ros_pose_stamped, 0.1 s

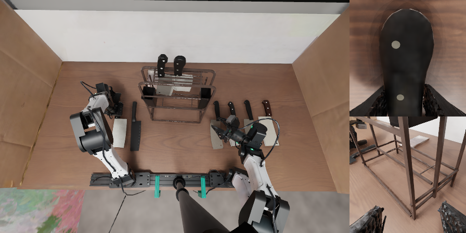R 261 -179 159, 64 72 -26, 74 -67 -2, 49. L 375 363 20, 18 -1 -98, -6 -100 0, 34. Camera -8 39 895, 38 -1 -93, 0 -100 1
right_pose: {position: {x: 0.2605, y: -0.1791, z: 0.1594}, orientation: {x: -0.727, y: -0.319, z: -0.553, w: 0.253}}
right_gripper: {position: 0.0490}
left_pose: {position: {x: 0.3754, y: 0.3630, z: 0.0198}, orientation: {x: 0.995, y: -0.027, z: 0.092, w: 0.003}}
left_gripper: {position: 0.0345}

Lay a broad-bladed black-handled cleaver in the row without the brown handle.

right_pose: {position: {x: 0.2605, y: -0.1791, z: 0.1596}, orientation: {x: -0.727, y: -0.320, z: -0.553, w: 0.252}}
right_gripper: {position: 0.0500}
left_pose: {position: {x: 0.3704, y: 0.3620, z: 0.0159}, orientation: {x: 0.996, y: -0.027, z: 0.083, w: 0.006}}
left_gripper: {position: 0.0000}
